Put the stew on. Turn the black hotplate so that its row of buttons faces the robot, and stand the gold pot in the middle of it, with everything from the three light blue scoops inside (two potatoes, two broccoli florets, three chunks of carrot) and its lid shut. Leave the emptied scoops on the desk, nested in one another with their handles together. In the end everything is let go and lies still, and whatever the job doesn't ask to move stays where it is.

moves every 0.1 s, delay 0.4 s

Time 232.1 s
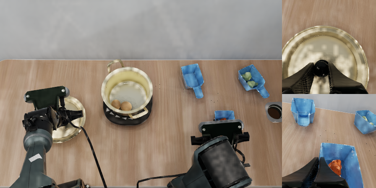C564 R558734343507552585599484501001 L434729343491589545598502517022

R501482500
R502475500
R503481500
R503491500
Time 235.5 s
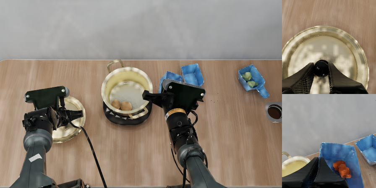C564 R515707365485539591591542497001 L434729343491589545598502517022

R467494510496501512499
R463497511495502512499
R468499510496502510499
R468500510497505510499
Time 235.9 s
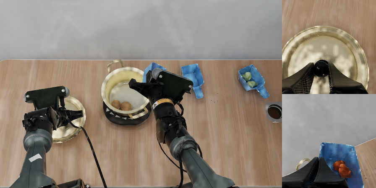C564 R504701369480537591583556496001 L434729343491589545598502517022

R466500510497507510499
R471500508497506508499
R471501506496509509499
R467502504496511510499
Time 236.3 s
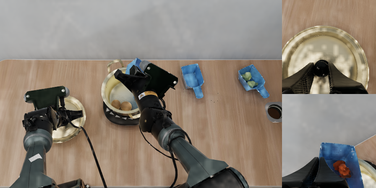C564 R492699372475538589574567492001 L434729343491589545598502517022

R474502503497510507499
R479503501496513507499
R480504499495515508499
R486504500494518510499
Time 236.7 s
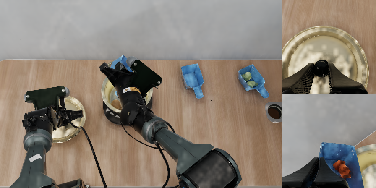C564 R481699374477539589564575483001 L434729343491589545598502517022

R493505501494520510499
R502505501495520510499
R508505501496520511499
R513504499498519513499
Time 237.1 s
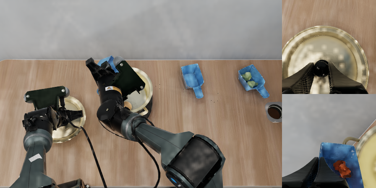C564 R472699374485541590551581471001 L434729343491589545598502517022

R517503497499518514499
R520505493500517516499
R522507490501516517499
R523511487502515517499
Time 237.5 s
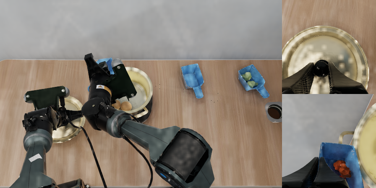C564 R473699375501545589528586457001 L434729343491589545598502517022

R523514486502514518499
R522513486503513518499
R520510486504512518499
R519507487506511518499
